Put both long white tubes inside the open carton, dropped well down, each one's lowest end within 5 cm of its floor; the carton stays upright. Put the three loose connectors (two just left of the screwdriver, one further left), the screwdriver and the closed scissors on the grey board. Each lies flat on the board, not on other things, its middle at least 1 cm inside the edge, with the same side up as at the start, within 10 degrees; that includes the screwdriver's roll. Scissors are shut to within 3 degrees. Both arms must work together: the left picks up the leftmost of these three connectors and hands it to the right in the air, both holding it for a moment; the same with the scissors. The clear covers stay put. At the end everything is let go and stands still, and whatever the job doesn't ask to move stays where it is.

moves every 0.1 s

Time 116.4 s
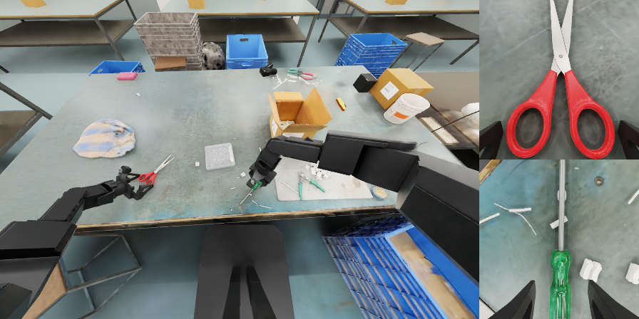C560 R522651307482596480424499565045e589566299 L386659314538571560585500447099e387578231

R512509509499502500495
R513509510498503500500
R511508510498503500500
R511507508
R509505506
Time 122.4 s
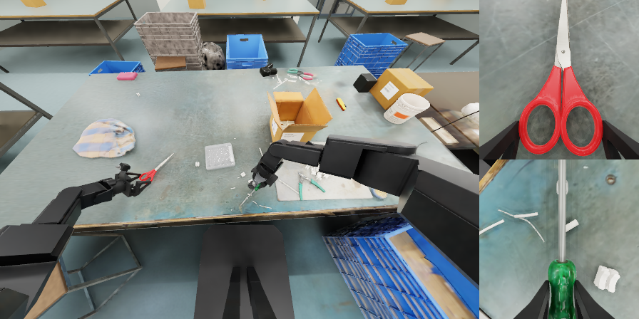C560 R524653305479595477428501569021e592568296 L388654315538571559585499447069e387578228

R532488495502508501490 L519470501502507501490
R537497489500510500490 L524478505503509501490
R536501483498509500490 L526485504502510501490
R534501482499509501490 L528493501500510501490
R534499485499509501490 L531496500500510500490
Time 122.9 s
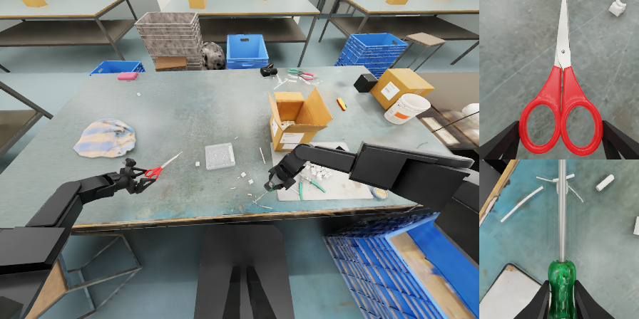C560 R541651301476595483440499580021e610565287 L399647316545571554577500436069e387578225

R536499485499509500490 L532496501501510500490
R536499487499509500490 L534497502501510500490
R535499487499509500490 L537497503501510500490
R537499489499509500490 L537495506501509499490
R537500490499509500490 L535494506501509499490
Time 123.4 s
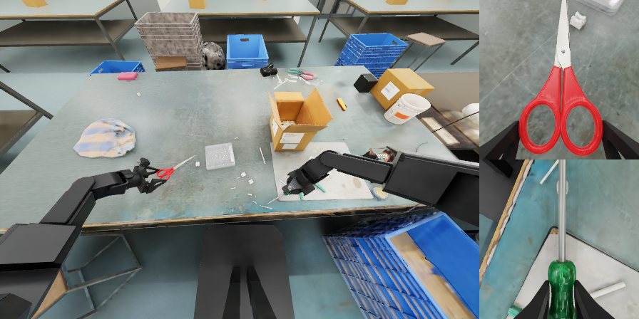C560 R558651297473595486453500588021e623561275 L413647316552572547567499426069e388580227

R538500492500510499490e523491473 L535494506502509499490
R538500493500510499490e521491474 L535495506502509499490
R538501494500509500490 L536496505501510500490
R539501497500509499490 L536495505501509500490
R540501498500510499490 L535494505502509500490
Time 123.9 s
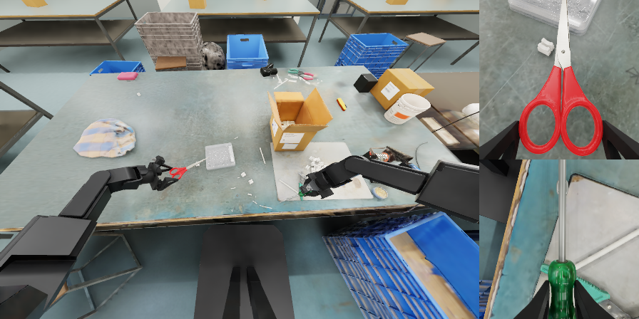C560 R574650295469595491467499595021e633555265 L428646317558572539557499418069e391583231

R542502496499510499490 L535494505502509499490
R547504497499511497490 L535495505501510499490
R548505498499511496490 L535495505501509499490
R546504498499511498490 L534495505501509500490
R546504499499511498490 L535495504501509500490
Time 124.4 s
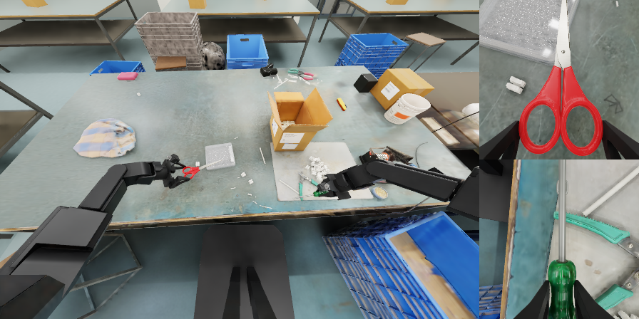C560 R590650294467594495483499599021e638549258 L443645318563572530545498410069e395586237

R549504500499511497490 L535495505502509499490
R548504501499511497490 L535494505502509499490
R548504502499511496490 L535495504501509499490
R548505503499511497490 L535494505501509499490
R548505505500511498490 L535495505502509499490
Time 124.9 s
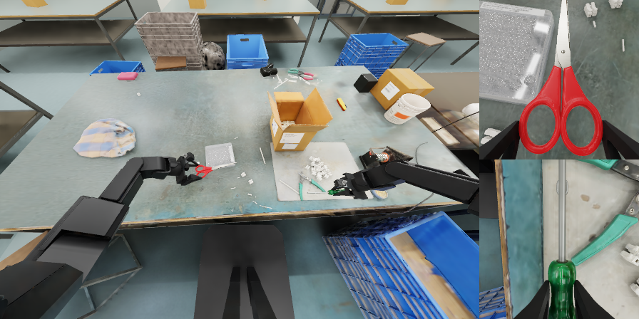C560 R608651296466594500499500600021e641545255 L457645319567571521532499405069e401590244

R550505506500511496490 L534495504502509499490
R550505506499512496490 L534495503501509499490
R549504507499512497490 L534495504501509500490
R549503509499511497490 L534496505501509500490
R548504509500511497490 L534497504500509499490
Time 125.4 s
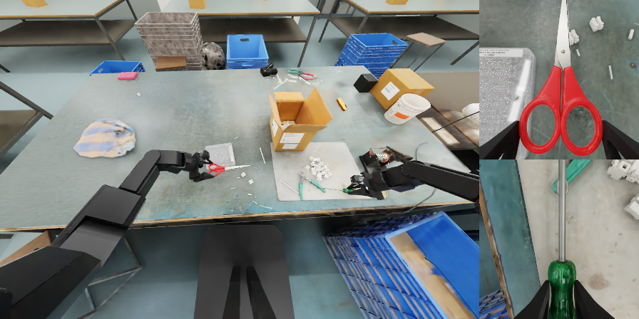C560 R627652298467594504516502599021e641544255 L473643321570571512517500401069e407592252

R546503513501512497490e497507503 L532497504500508499490
R529504508500507497490e497508502 L520499503500505500490
R517511507501505499490 L519499502500505500490
R512519499499503499490 L520500501500506501490
R512520497498503498490 L521499503501505500490e507497516
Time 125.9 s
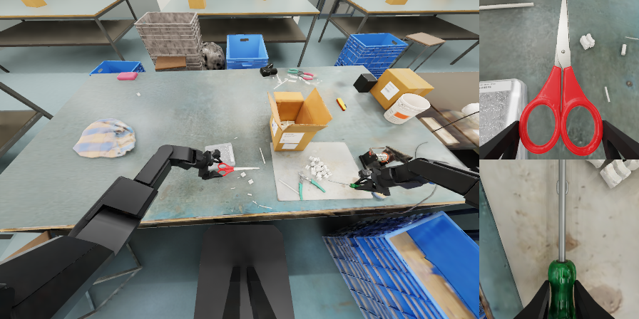C560 R637655304469595509524499597021e639547257 L483642321571571505507499400069e412593258

R510512495498502499490 L521497503501505499490e506496516
R509506495 L513499501500504501490
R508503496 L512498503500503500490
R505503496 L515497502500503499490
R504503496 L514498501500503499490
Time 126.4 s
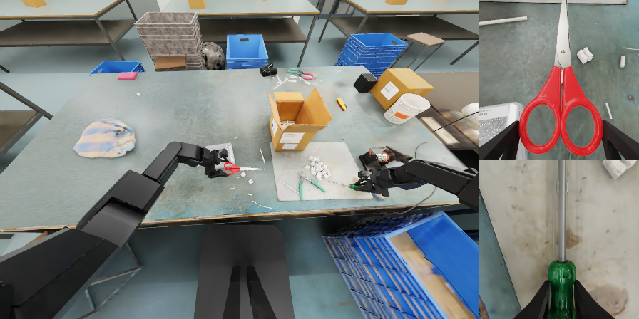C560 R638656303469595509526499597021e638549258 L488642322570571501502500400069e415592263

R504503496 L510498502
R504503497 L505499501e499496507
R502502497 L504499501e498496506
R500504498
R499507499 L498498502
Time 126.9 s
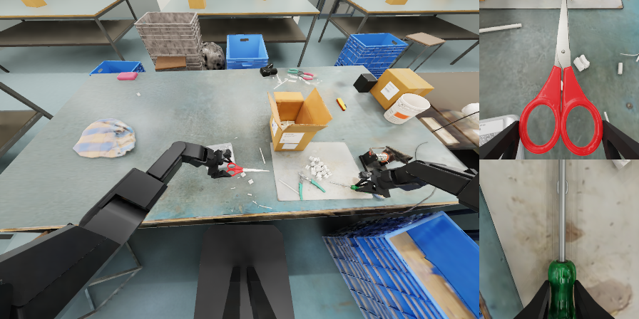C560 R639657302470595509526500597021e638550258 L492642321571571499499499400069e416592265

R499508500 L497497502
R500505500 L497497503
R501502499 L497498502
R503500499 L497499502
R502500499 L497500501
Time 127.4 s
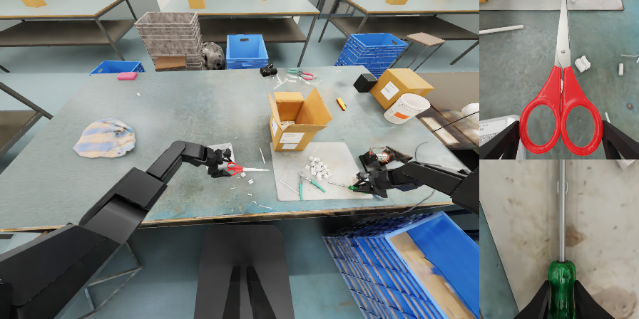C560 R639659303470595508526500597021e637551259 L492642322571570499500500400069e416592265

R502500499 L497500500
hold
hold
hold
hold
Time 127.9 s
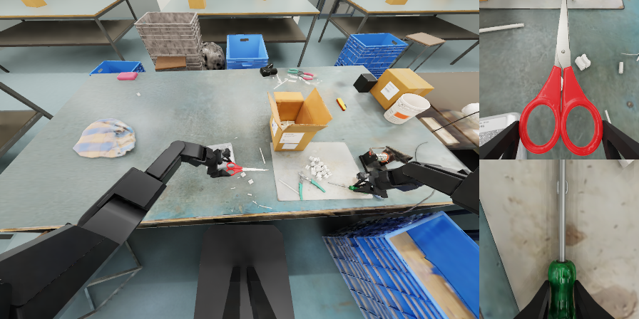C560 R639659302470595508526500597021e637551259 L491642322571571500500500400069e415591265

R501499500500500499522
R501499500500500499522
R498499500500500501518
R497500501
hold
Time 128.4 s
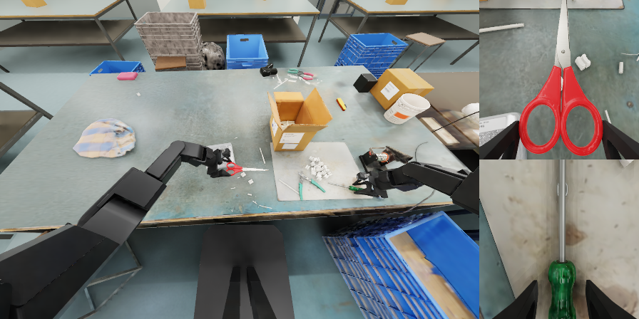C560 R639659302470595508526500597041e638550259 L491642322571571500500500400069e415591265

hold
hold
R497480501
R495461501
R478451508503498503500
R464456511503497503500
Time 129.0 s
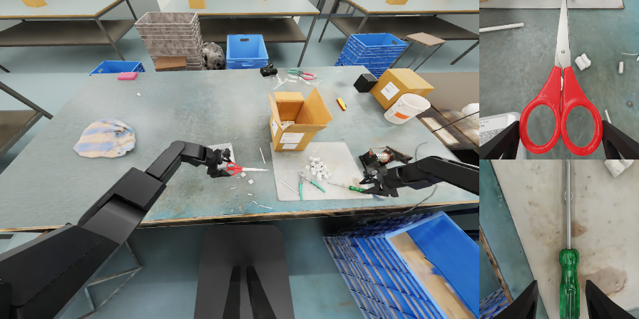C560 R637648301472596506528502596041e642543254 L491642322571571500500500400069e415591265

R451470513503495505500
R449479512503495506500
R457485509502497505500
R459487509502496505500
R460491508502496505500
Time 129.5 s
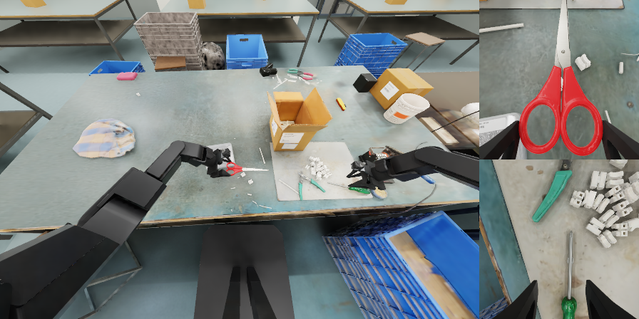C560 R620640305467594507524501597041e643540252 L491642322571571500500500400069e415591265

R457493508502496505500
R455495509502497505500
R452496509501496506500
R453497507501496506500
R454496508502497505500e494516505
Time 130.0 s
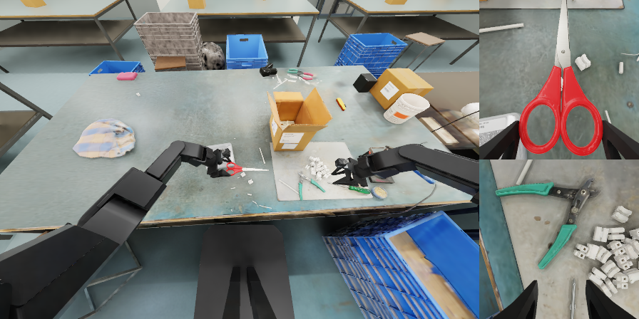C560 R602639308462592506520501598041e641544254 L491642322571571500500500400069e415591265

R454495508502496505500e493517505
R453495507501496506500
R454496507501497506505
R455495507501497506505
R456494507501497505500
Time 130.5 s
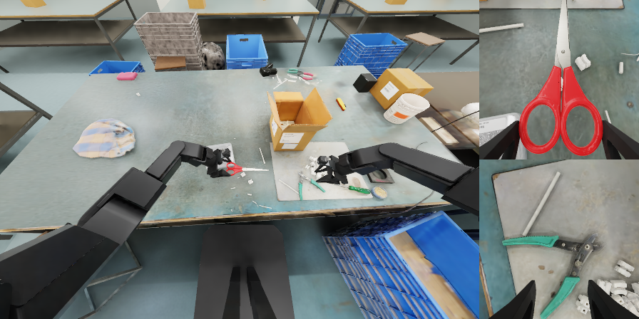C560 R584639310457590505517502599044e638551257 L491642322571571500500500400069e415591265

R455494508502496505500
R455494507502496506500
R455493509502497506500
R456492510502497505500
R455491509502497505500
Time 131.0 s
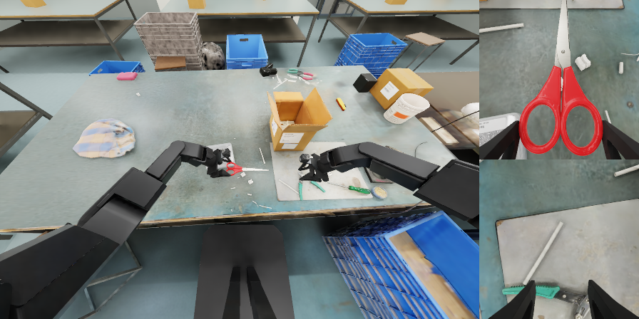C560 R566639313452588505514502599044e632559262 L491642322571571500500500400069e415591265

R455491509502496505500
R456492507501496505500
R456492508501497505505e482518513
R457493508502497505505e481519512
R456492509502497506500
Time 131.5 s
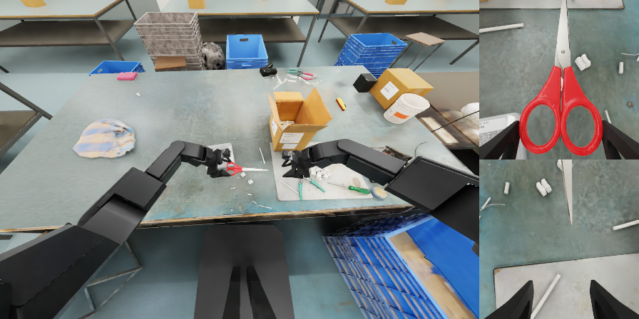C560 R550638316448585504510502599048e626565268 L491642322571571500500500400069e415591265

R458494507501497505500
R459495507501498505500
R460494509501498505500
R462495510501498503500
R463495511501498503500
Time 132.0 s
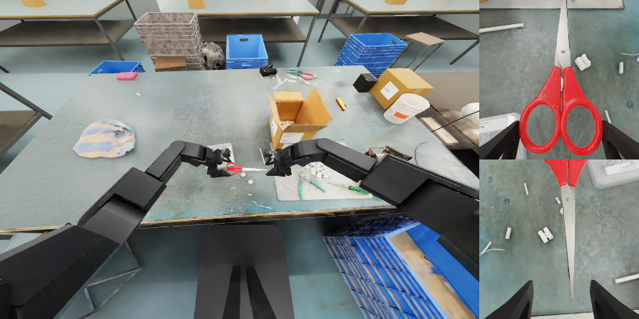C560 R529637318442582502505501600048e615573274 L491642322571571500500500400069e415591265

R461495509501498504500
R462496510500498504500
R464497509500498503505
R469497510501499503505
R477497508
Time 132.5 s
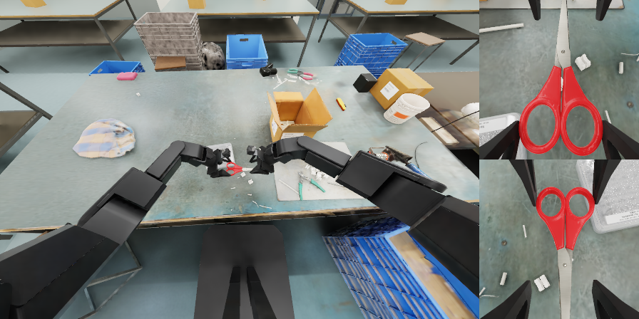C560 R513636320437578500502501600052e605578280 L491642322571571500500500400069e415591265

R485504507
R489508507501499500500
R490509506
R492506506e489505502
R495502506e493504501
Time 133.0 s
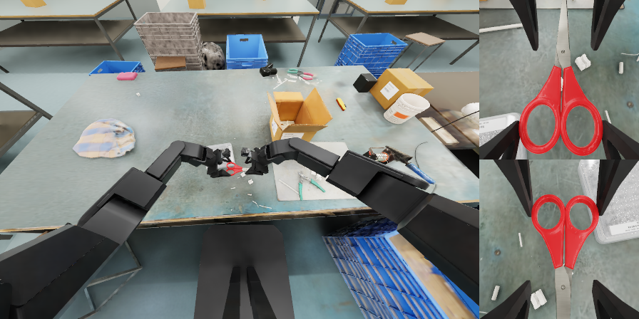C560 R508639321438578500501501600052e600580282 L491642322571571500500500400069e415591265

R496499505
R499499503
R499499503
R499502503
R499505502
R499505501
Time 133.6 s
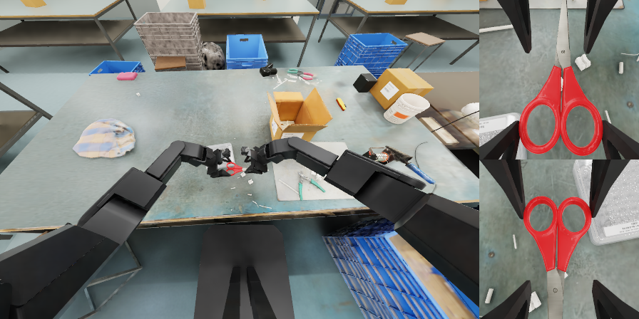C560 R508640322438578501502500600052e599580282 L491642322571571500500500400069e415591265

R499506500
R499508499
R498508498
R499505498
R498503497
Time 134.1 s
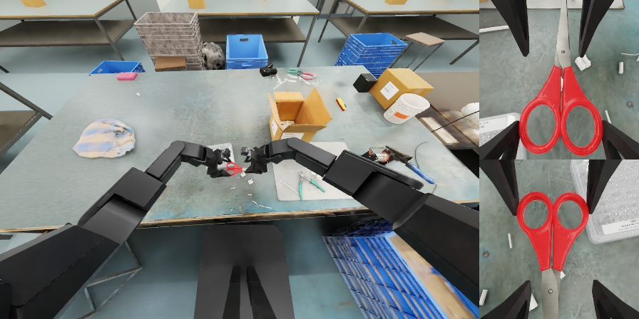C560 R508642323437578502502500600052e598580282 L491642322571571500500500400069e415591265

R499502497
R498502497
R498501498
R498501498
R499501498
R499501498
R500501498
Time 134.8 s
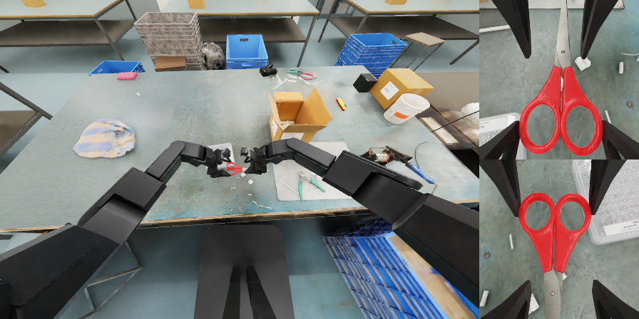C560 R508642323437578501502500600052e598581282 L491642322571571500500500400069e415591265

hold
hold
hold
R500500500500500501460
R500500500500500501460
R501501500500500500466
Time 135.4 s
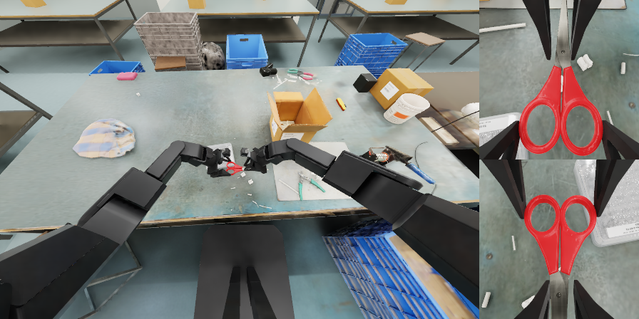C560 R507642322436577500501500600017e598581282 L491642322571571501501500400069e415591265

R501501501500500500486
R501500502500501500492
R502500502500501500492
R502500502500501500492
R502500502
R501500502
R501500502
R501500502
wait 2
L500500500500501500528
L501500500500501500528
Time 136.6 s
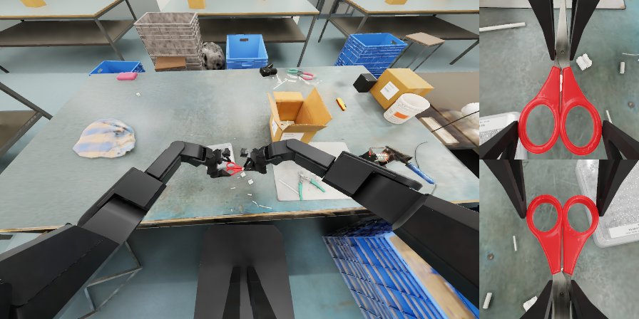C560 R508643322437577500502501600015e598581282 L491642322571570499500499400080e415591265

L500500501500500500524
R497497498 L500501504501499501506
R497496498 L500500502
R497496498 L501500502
R498497499
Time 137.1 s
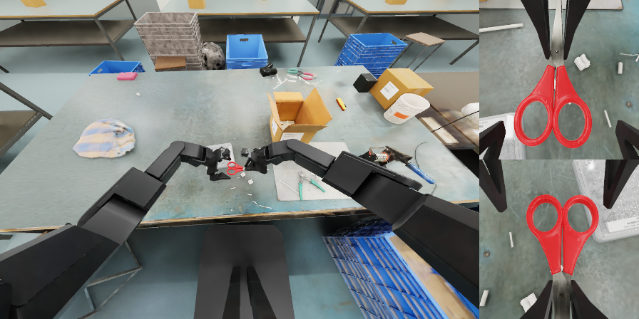C560 R508643322437578501503501600015e599581282 L491642322571570499500499400095e415591265

R512496498 L492491501
R526495497 L483484501
R540493499501506499490 L476479500
R544492499501511498490 L472481501
R536489491500510501490 L480488496501495499500
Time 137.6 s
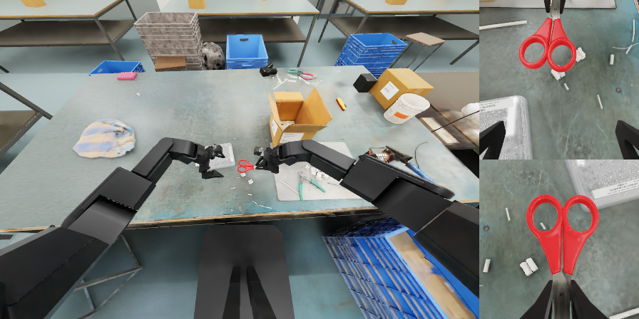C560 R522641322438578507511500599015e609578276 L483635322571571500501500400095e409589262

R531487489500508502490 L487495491501490499500e482499476
R532486492500509501490 L490502482500488498500e484504466
R535486493500510500490 L489509473499490500500
R535487492500510500490 L491508476499489499500
R535488491500509500490 L492503479500489497500
